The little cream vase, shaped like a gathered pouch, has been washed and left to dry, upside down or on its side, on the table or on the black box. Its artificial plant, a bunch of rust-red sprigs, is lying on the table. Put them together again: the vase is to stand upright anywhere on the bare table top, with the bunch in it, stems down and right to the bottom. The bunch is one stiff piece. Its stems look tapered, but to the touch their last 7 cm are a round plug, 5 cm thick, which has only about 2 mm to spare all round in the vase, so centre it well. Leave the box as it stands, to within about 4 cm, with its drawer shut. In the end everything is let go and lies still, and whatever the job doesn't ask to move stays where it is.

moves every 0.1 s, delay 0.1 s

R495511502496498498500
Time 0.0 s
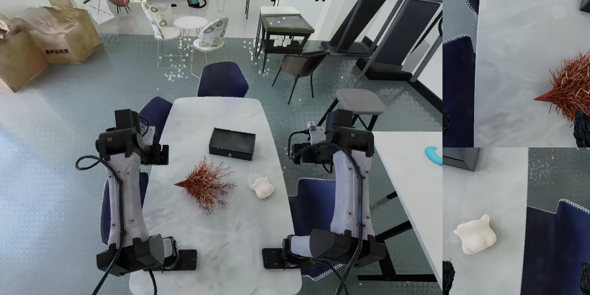C550 R585633352497589546600503502094 L446633349499588547600499504094

R491522504492496496500
R483534506489493495500
R481539509488493495500
R481538510489494495500
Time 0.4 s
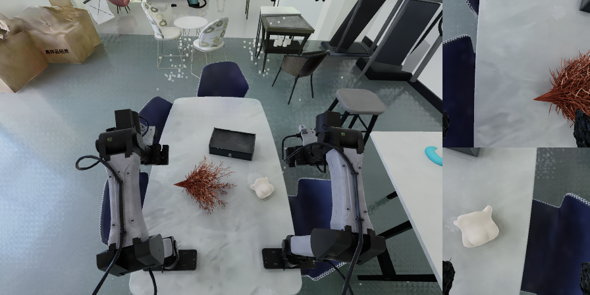C550 R579642352496593536599500511094 L446633349499588547600499504094

R482536508489494496500
R481537504488494496500
R484533501489494497500
R482534499486493497500
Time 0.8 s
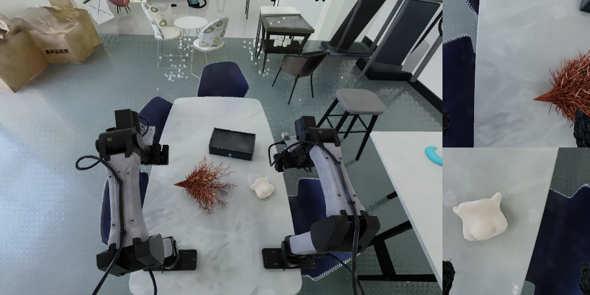C550 R572654353497597523598499520094 L446633349499588547600499504094

R481535497484492496500
R485528497487494497500
R485530494484493496500
R486529494483493495500
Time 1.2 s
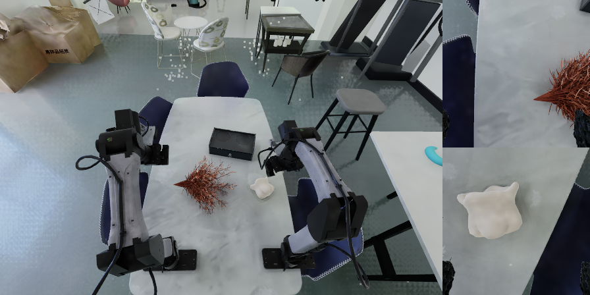C550 R567663353498600509596499528094 L446633349499588547600499504094

R483531494480491494500
R484529494479490493500
R491515492484493495500
R493507495488494495500
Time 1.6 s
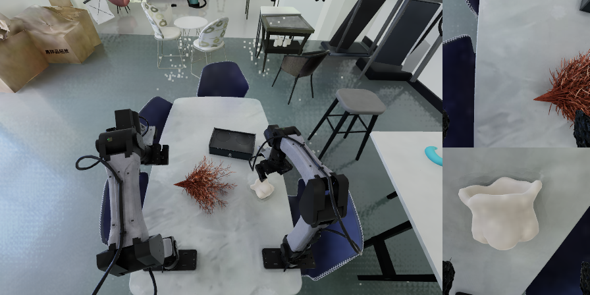C550 R561675354503600491593501537094 L446633349499588547600499504094

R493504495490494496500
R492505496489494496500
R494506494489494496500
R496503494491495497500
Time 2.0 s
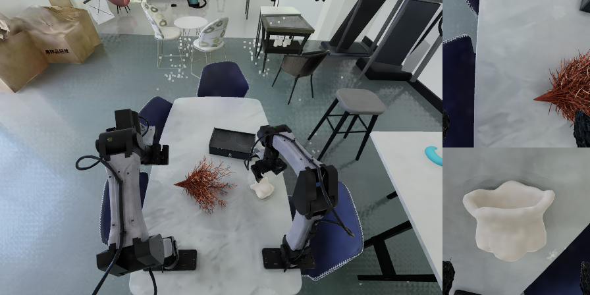C550 R558678356505599486591501540094 L446633349499588547600499504094

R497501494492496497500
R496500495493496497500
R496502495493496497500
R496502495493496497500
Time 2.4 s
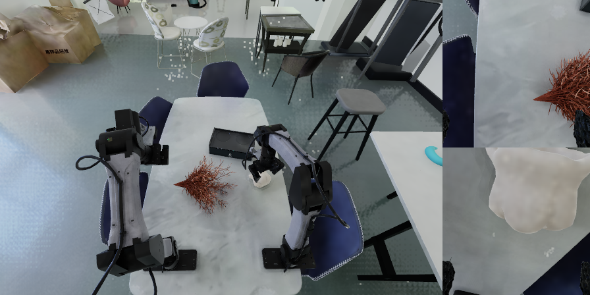C550 R557680357506599484591501542094 L446633349499588547600499504094

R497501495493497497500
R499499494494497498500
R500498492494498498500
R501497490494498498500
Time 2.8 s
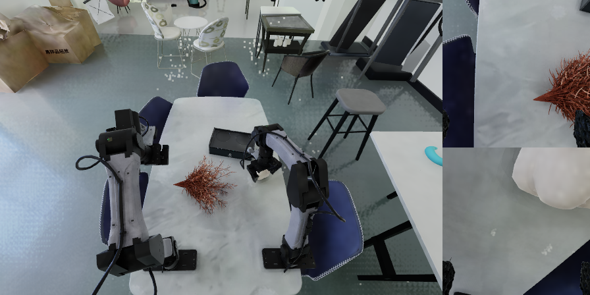C550 R556681358507598483590501543094 L446633349499588547600499504094

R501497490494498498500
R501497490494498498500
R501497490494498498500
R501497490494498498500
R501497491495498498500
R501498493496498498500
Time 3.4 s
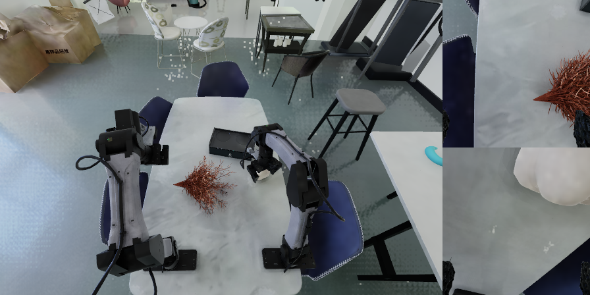C550 R556680357508598481590501544094 L446633349499588547600499504094

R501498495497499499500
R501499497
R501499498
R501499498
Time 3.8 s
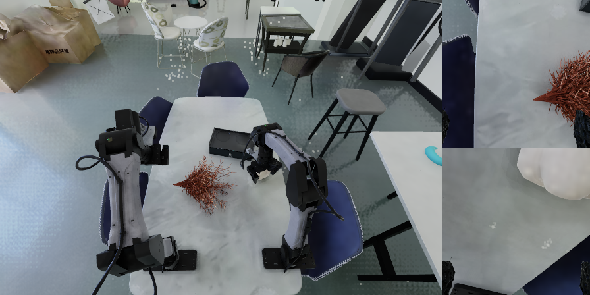C550 R556680357509597479590501545094 L446633349499588547600499504094

hold
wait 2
R500501509505501502500
R499502519512503504500
R499502530518504507500
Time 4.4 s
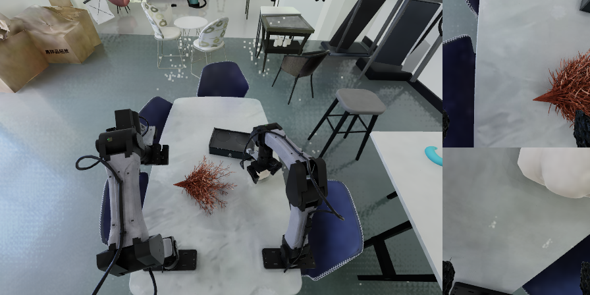C550 R556680357508598480589501545094 L446633349499588547600499504094

R499501537523505509500
R500497538525506510500
R501491540527506511500
R499487539526506512500
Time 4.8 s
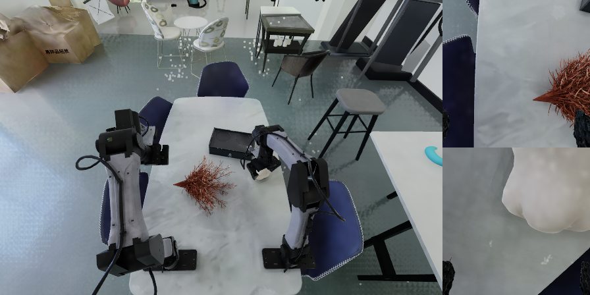C550 R556683365504600496591498542094 L446633349499588547600499504094

R498486537525506512500
R499486532523505511500
R500486527521505511500
R504487520518506510500
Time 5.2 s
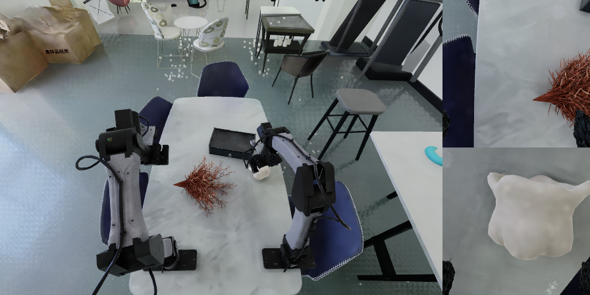C550 R557682372498599510592498538094 L446633349499588547600499504094

R506488514516506509500
R506489510513505507500
R504490507511504506500
R502490507510504506500
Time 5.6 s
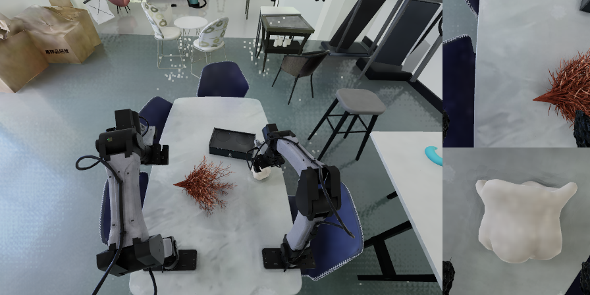C550 R560682372495599516594499535094 L446633349499588547600499504094

R503491504508504505500
R503491503508504505500
R503491503508504505500
R502490504508504505500
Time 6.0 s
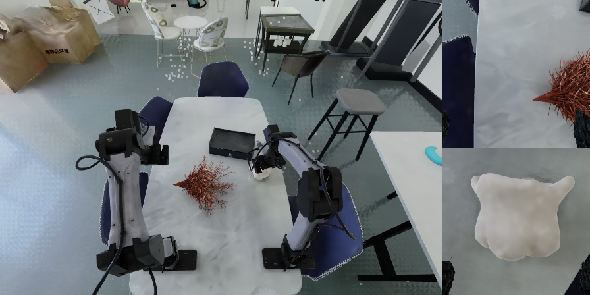C550 R561683371496599515594499534094 L446633349499588547600499504094

R500489507508503505500
R499489508509503505500
R499489508509503505500
R499489508509503505500
R499488508508503505500
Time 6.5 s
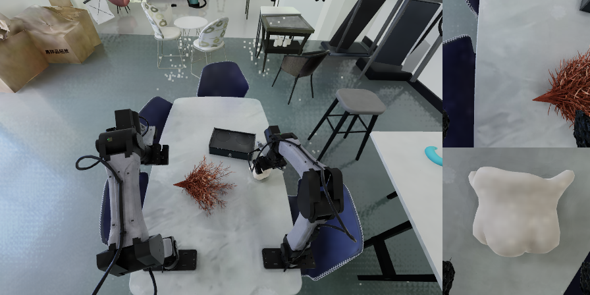C550 R561683371496599515594499534094 L446633349499588547600499504094

R499489508508503505500
R499490508507503505500
R499492507507502504500
R499493507506502504500
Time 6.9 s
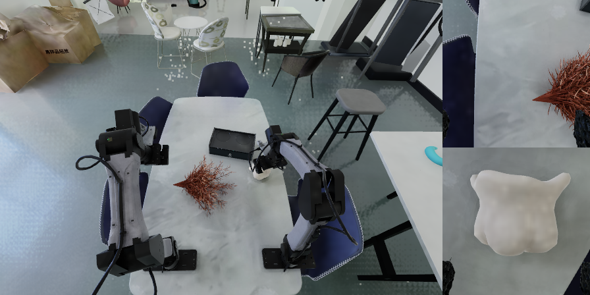C550 R561682371494598517594500533094 L446633349499588547600499504094

R499493506506502503500
R499493507506502503500
R499493507506502503500
R499493507506502503500
R499493506506502503500
R499493506506502503500
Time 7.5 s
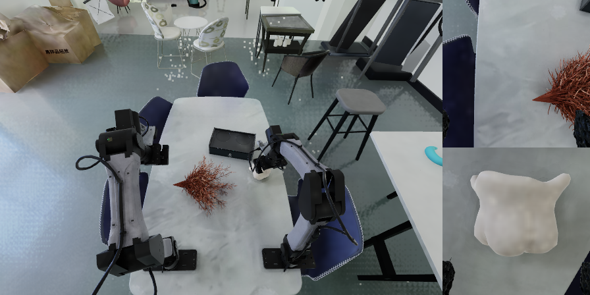C550 R561682371494598518594500533094 L446633349499588547600499504094

R499494506505502503500
R500495505504502503500
R500496505503502503500
R500496504503502503500
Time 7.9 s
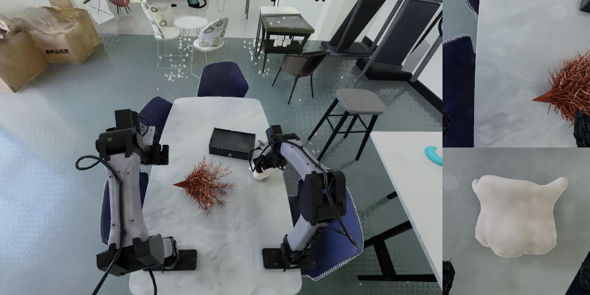C550 R561681371493598520594500533094 L446633349499588547600499504094

R499496504503502502500
R499496504503502502500
R499496504503502502500
R499496504503501502500
R499496504503501502500
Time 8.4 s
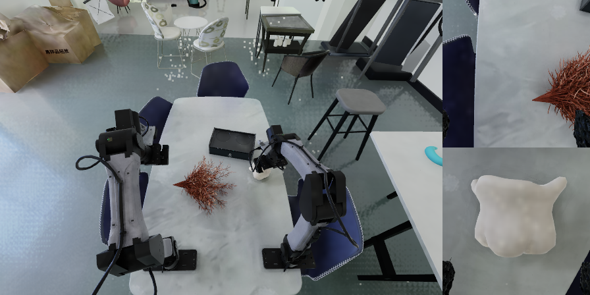C550 R561681371493598520595500532094 L446633349499588547600499504094

R499496504503501502500
R499496504503501502500
R499496504503501502500
R499496504503501502500
R500497503503501501500
R500498502
hold
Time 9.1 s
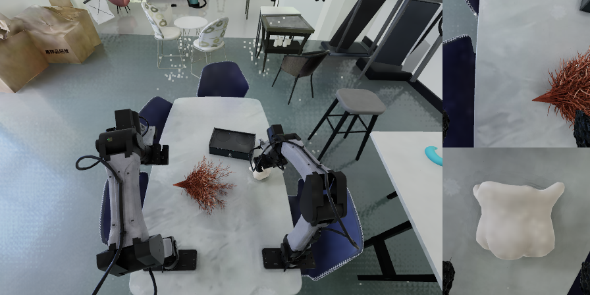C550 R561680372492597522595501532094 L446633349499588547600499504094

hold
hold
R499509508502501501500
R498518515504501501500
R497524520505501501500
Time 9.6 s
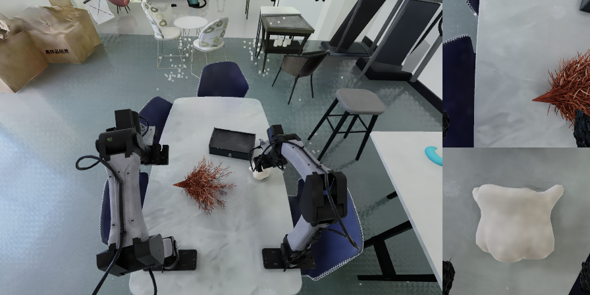C550 R561682373491597524595501531094 L446633349499588547600499504094

R496528523505500501500
R496532520
R496535515
R496533511
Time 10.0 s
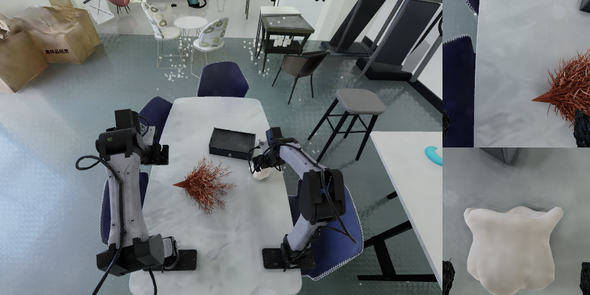C550 R560687378491595529595500531094 L446633349499588547600499504094

R496528507497500500500
R497525504496500500500
R497524500495499499500
R497524498494499499500
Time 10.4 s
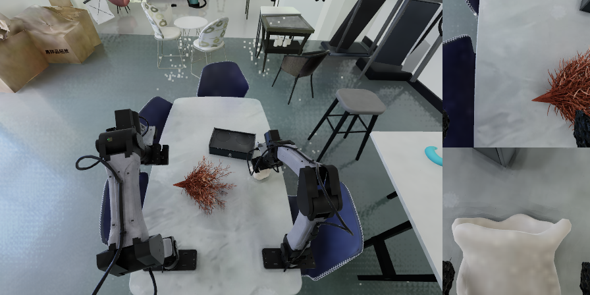C550 R560691380491595529595500530094 L446633349499588547600499504094

R497524496494499499500
R498523496494499499500
R498522496494499499500
R498522496494499499500
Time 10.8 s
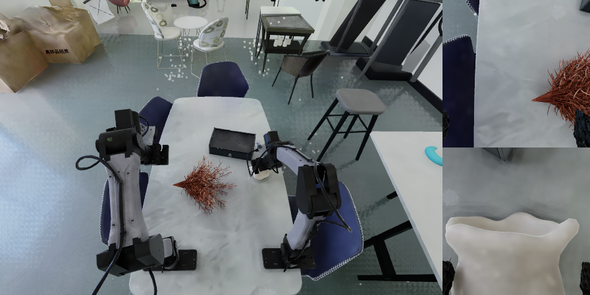C550 R560694379491596527595500530094 L446633349499588547600499504094

R498520496495499499460
R498518497495500499460
R499517497495500499476
R499516497495500499480
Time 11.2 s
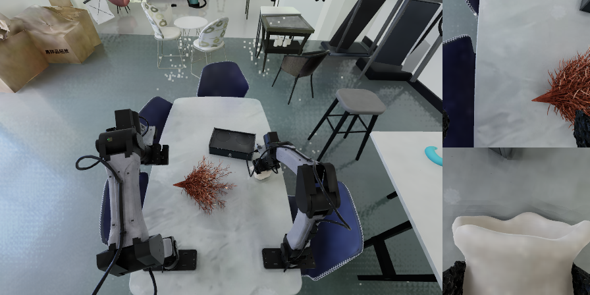C550 R560695379491596527595501530073 L446633349499588547600499504094

R499516497495499499479
R499516497495499499479
R499517497495499499490
R499516497495499499490
R498516497495499499490
R498517497495499499490
R498517497495499499490
R498516497495499499490
R498517497495499499490
R499517497495499499490
R499516497495499499490
R498516497495499499490
R498516497495499499490
R498516497495499499490
R498517497495499499490
R497506491494493499490
R496496484493487498490
R494490479494480498490
R492485476496474499490
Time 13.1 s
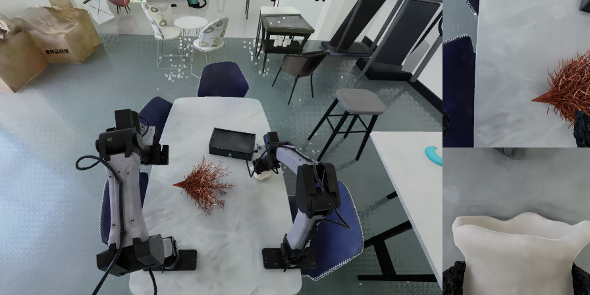C550 R560695377490596524593501536073 L446633349499588547600499504094

R492485474499472499490
R491486474502470500490
R493492475504474500490
R494497478506478500490
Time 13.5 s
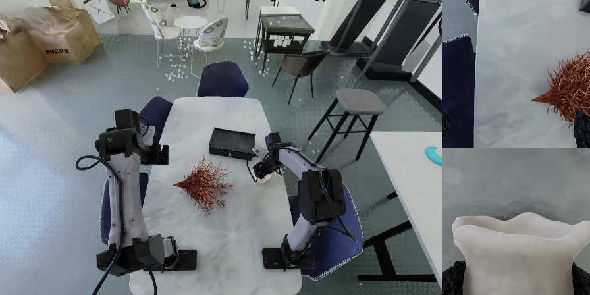C550 R558691370485596522582500557073 L446633349499588547600499504094

R496507481503484500490
R498514485502489500490
R498516492500493500490
R499515494500495500490
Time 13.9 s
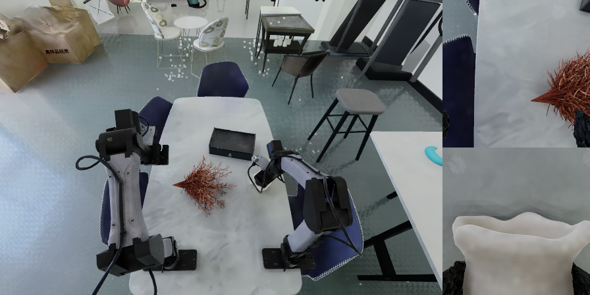C550 R558695362483597519576500565073 L446633349499588547600499504094

R499513494498496500490
R500516491496496500490
R500516491495496500521
R500516491495496499521
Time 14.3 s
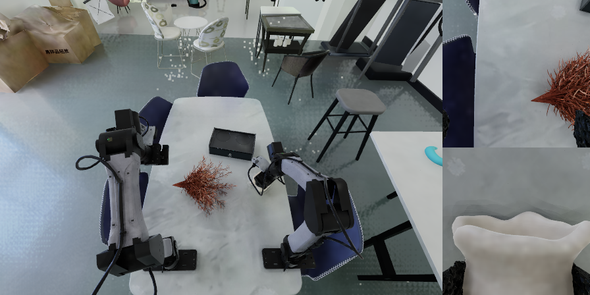C550 R558695362482596521575500566076 L446633349499588547600499504094

R500515491495497499518
R499511496496497500500
R499510497497497500500
R499510497497497500500
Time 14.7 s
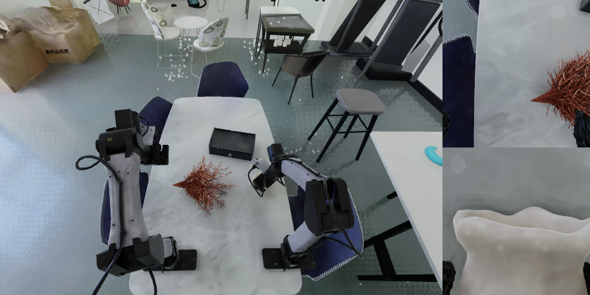C550 R558696361482596520575500566093 L446633349499588547600499504094

R502511491491498495500
R506511485486499491500
R509511480480500487500
R512508479477501483500
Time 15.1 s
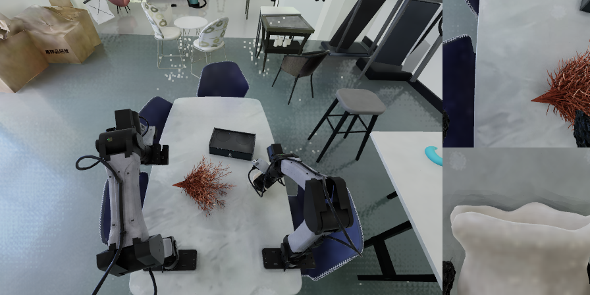C550 R559697360486598514575501566093 L446633349499588547600499504094

R511504477475500481500
R512503473474500480500
R513500471473500480500
R515498469473500479500
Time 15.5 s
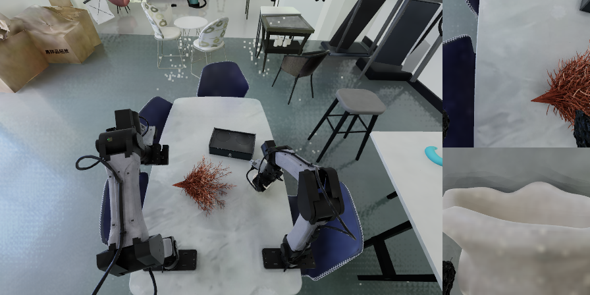C550 R561697357499600497576502565093 L446633349499588547600499504094

R511497476474499479500
R508496481475498480500
R506497486476498481500
R506497487477498482500
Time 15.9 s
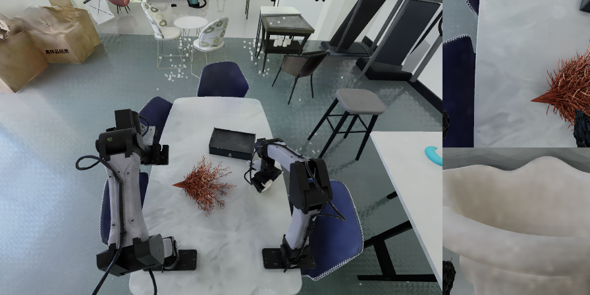C550 R561696356513597481577502564093 L446633349499588547600499504094

R506497487478497483500
R506497486479497483500
R504499489481496485500
R503501492483496487500
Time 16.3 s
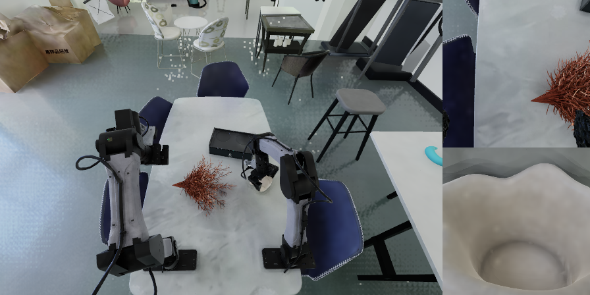C550 R560696358523593471577501564093 L446633349499588547600499504094

R504501492485496489500
R504502491487497490500
R503502491488496491500
R502503492490496492500
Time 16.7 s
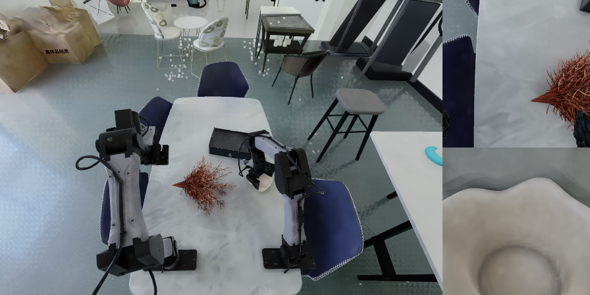C550 R560697360526591468577501564093 L446633349499588547600499504094

R501505494490496493500
R502505494490496493500
R502506495490496493500
R503505492490496493500
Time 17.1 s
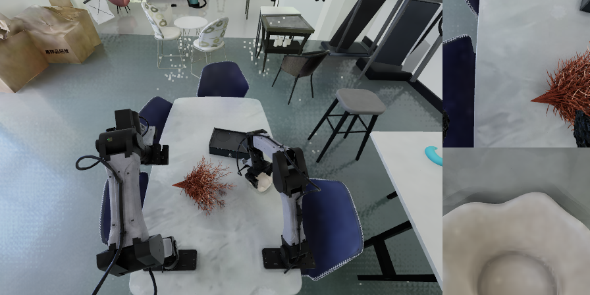C550 R558698362526591468576500565093 L446633349499588547600499504094

R503503489490496493500
R504502488490496493500
R504502488490496493500
R505502488490496493500
R505502488490496493500
R505502488490496493500
R505502488490496493500
R504502488490496493500
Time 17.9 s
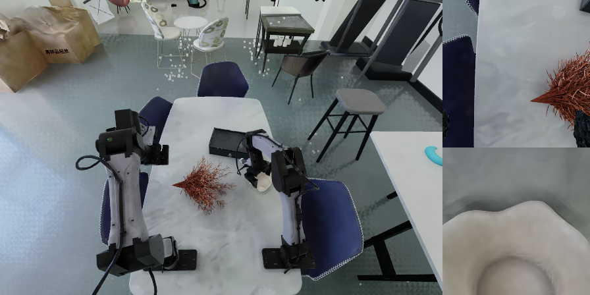C550 R558698363528591468576500565093 L446633349499588547600499504094

R504501488491497494500
R504498489493498496500
R504496491495499497500
R504497492495499497500
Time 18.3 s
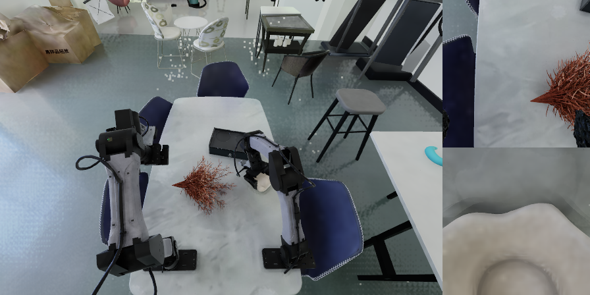C550 R558700362531588465575500567093 L446633349499588547600499504094

R504497492495499498500
R504497492495499498500
R503497492495499498500
R503497492495499498500
R504497492495499498500
R504497492495499498500
R503497492495499498500
R503497492495499498500
R504497492495499498500
R503497493495499498500
R503497493495499498500
R503497493495499498500
R504497492495499498500
R504497492495499498500
R503498493496499498500
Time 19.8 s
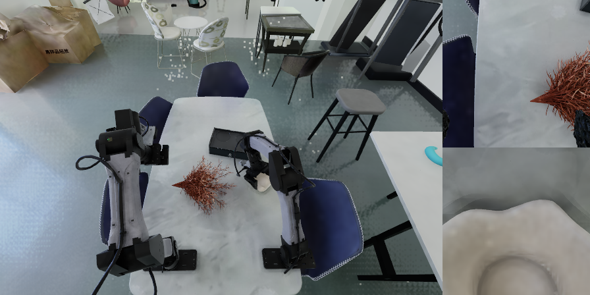C550 R558699361531588464574501567093 L446633349499588547600499504094

R503499494497499498500
R503499495497499498500
R503499495497499498500
R502499494497499498500
R502499494497499498500
R502499494497499498500
R502499494497499499500
R502499494497500499500
R502499495497500499460
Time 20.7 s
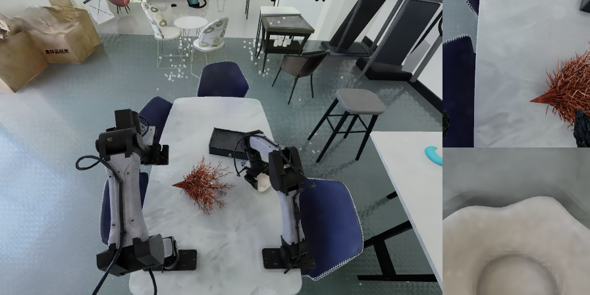C550 R559699361532588464574500567093 L446633349499588547600499504094

R502499495497500499460
R502499495497500499476
R501499495497500499479
R501499495497500499479
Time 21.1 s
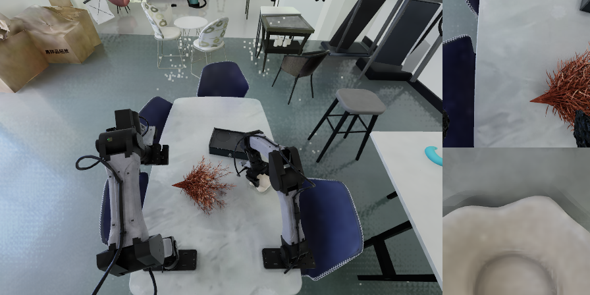C550 R559699361532588464574500567073 L446633349499588547600499504094

R501499495497500499479
R498496499502499504490
R495493503507499509490
R492491508513498514490
R490489514518498518490
R485486521523497522490
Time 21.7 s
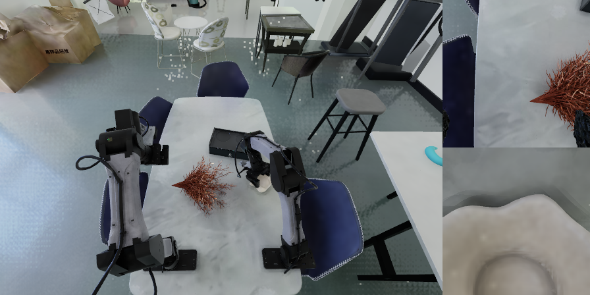C550 R558698360528591469573501568073 L446633349499588547600499504094

R484485526525497523490
R486483527526497523490
R486482528527497523490
R488480525527497524490
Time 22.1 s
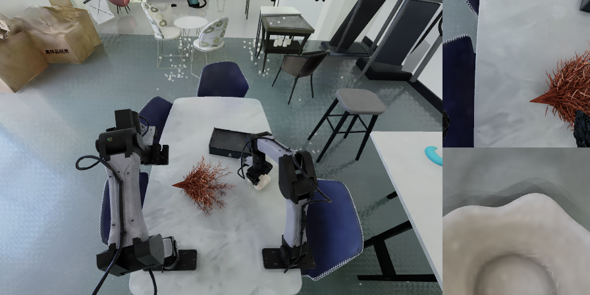C550 R555696364512598486572501570073 L446633349499588547600499504094

R489478522528497524490
R490476521529497524490
R489475521530497525490
R488474524531496525490
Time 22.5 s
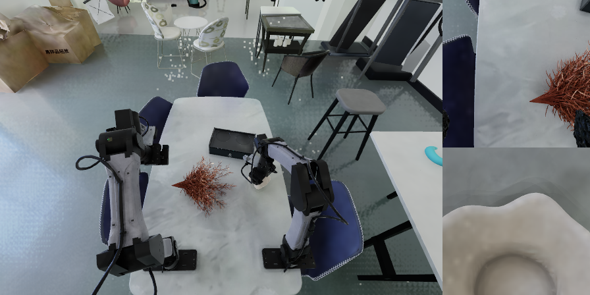C550 R555694363494600502572503570073 L446633349499588547600499504094

R488473525532496525490
R488471526533496524490
R488468527534495524490
R488466528535495524490
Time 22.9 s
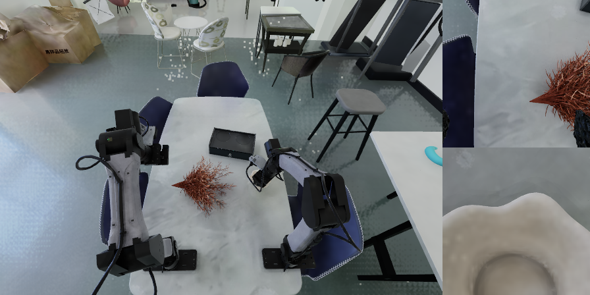C550 R555693362476595519572504569073 L446633349499588547600499504094

R489464528537494524490
R490463528538494523490
R490460528539494523490
R490455530540493521490
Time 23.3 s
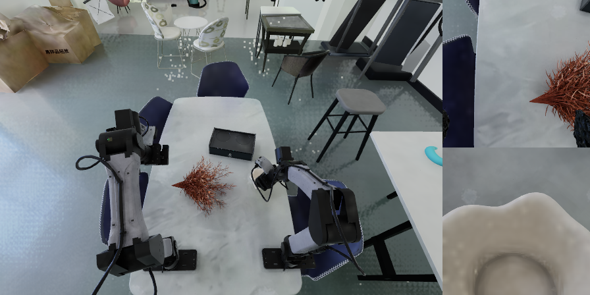C550 R555692362460585535572505569073 L446633349499588547600499504094

R492450530542493520490
R493447530542493518490
R494444529543493516490
R496448525540494514490
